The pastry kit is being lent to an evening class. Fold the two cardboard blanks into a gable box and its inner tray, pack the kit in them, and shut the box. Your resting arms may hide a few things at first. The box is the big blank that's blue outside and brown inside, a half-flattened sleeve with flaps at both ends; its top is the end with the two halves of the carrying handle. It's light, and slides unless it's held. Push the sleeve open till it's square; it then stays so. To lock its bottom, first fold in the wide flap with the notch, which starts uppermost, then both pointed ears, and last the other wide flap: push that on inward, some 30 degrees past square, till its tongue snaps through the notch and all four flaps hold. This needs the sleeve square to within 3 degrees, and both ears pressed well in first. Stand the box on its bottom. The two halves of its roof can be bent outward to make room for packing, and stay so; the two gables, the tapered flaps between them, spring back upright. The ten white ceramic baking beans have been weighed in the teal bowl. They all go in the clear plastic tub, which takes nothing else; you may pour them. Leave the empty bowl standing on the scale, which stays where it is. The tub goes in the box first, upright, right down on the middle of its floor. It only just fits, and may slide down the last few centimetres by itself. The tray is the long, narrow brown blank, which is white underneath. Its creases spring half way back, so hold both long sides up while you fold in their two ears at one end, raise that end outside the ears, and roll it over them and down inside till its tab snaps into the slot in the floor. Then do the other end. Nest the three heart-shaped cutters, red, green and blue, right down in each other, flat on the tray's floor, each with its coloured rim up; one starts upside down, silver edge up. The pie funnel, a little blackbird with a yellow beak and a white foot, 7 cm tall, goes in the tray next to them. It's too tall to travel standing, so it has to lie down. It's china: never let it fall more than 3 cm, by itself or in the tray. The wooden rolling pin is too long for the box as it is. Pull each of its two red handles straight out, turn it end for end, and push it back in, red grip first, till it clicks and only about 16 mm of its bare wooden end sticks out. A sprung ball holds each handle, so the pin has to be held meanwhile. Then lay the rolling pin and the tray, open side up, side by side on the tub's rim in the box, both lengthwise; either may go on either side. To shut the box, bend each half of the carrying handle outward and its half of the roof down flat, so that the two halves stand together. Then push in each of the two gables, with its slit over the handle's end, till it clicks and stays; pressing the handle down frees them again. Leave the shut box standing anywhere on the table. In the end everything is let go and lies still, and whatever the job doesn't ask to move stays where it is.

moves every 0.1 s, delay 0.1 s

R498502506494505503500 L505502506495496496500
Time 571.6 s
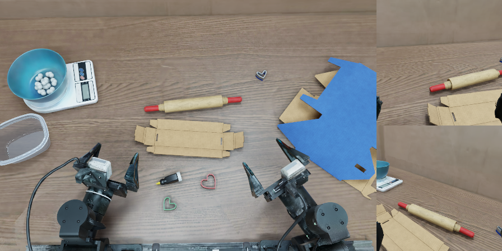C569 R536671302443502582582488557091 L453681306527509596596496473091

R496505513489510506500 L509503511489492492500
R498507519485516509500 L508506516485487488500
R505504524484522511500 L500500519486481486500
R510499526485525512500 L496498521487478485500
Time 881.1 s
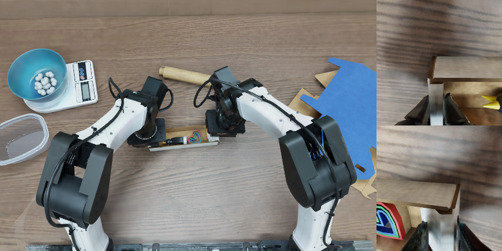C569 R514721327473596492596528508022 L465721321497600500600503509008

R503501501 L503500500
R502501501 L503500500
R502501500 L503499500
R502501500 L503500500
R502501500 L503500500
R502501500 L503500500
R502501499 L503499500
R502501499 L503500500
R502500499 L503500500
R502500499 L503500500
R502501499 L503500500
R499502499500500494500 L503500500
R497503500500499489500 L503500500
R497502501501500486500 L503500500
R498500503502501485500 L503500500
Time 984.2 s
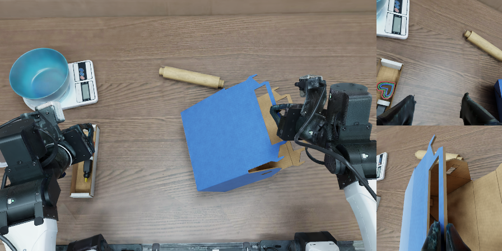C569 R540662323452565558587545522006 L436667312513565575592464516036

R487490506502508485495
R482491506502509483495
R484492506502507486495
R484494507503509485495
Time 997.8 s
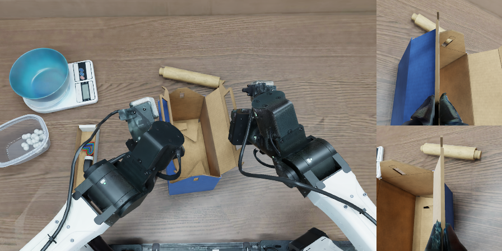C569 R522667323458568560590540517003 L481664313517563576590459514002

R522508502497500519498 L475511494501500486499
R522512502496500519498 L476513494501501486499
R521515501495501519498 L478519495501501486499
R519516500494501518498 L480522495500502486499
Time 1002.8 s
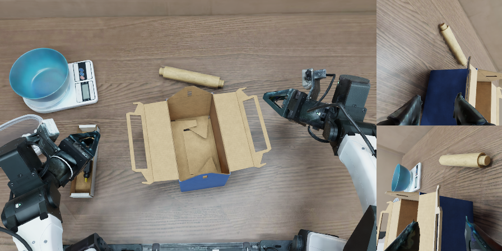C569 R543678339422541548554582519037 L439678311536554576559423526026

R482492534510486490500 L463504506495501517500
R483493535511487489507 L460505506494501518506
R482494538511486489507 L458507506491500518506
R483494536511487490500 L460507505492500517500
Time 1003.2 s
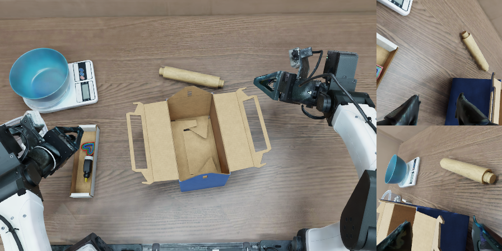C569 R538677350420545540558575532048 L427679313528565571569435533030

R483495537511487489508 L459508504491500518500
R482495537511486488508 L456508504490499518500
R482495535511487489500 L459508503490499516500
R480499535512486489506 L458509503488498517500
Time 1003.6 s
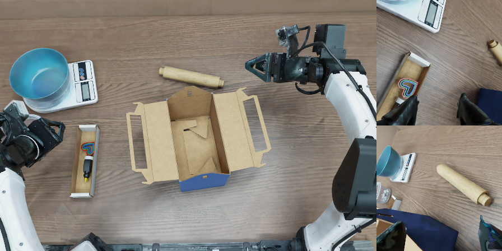C569 R534677361420550533560566545056 L415680316515575564578451539031

R479501535512485489506 L456510504487499518500
R480502530511486490500 L461509503489499516500
R476509524512485489500 L461512504487499517505
R472514520512484488500 L459513505486498518505
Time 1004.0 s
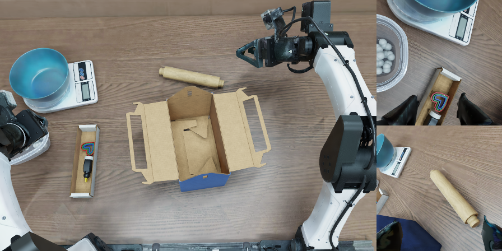C569 R530678371421555527559556559062 L402681319502583556584468544032

R476512514510487490500 L467512503488498514500
R473519508510487489500 L479519506487498515500
R471524506510486488500 L487524512487498517500
R474521504508488490500 L490521511489498514500
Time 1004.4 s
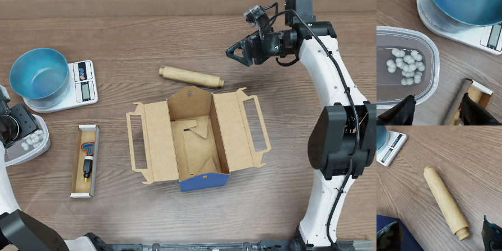C569 R523683375424561522555543572062 L393685322487588546587487548036

R471526502507487490500 L493527510487495514500
R471529502508486489500 L496529514487493517500
R475523503508488490500 L499526513489494514500
R471527501508487489500 L496527510488492515500
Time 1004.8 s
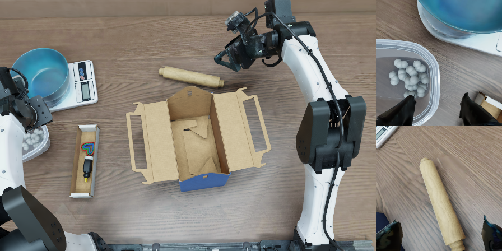C569 R516691375427566518549532581062 L395692329474590536588506548036

R470528502509486488500 L492526511488490518500
R474524502507488490500 L493521510490492516500
R474526500507488490500 L493513502494493511500
R476524501507488491500 L490503497498494507500
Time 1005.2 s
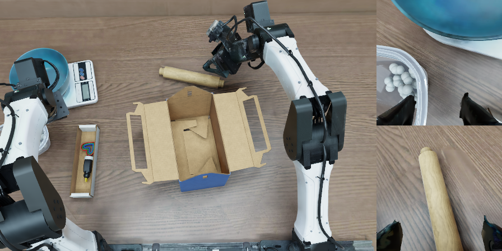C569 R508699375432572514540520589062 L396700333461589524584524549036

R476522502507489491500 L492499498500496504500
R479518501505491493500 L495501498499497502500
R481516499504492493500 L496501499
R484513500504493494500 L497502499
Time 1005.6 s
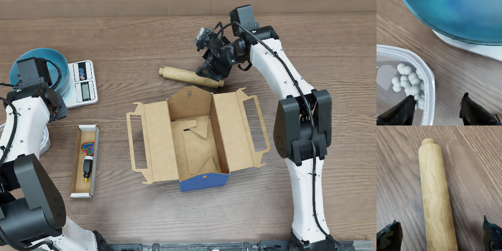C569 R503706376437576512532512594062 L394699333456587523581528552036

R485512501504494494500 L499504498
R486513500503494495500 L499504498
R487512499502495496500 L500503498
R487512499501495496500 L500502498
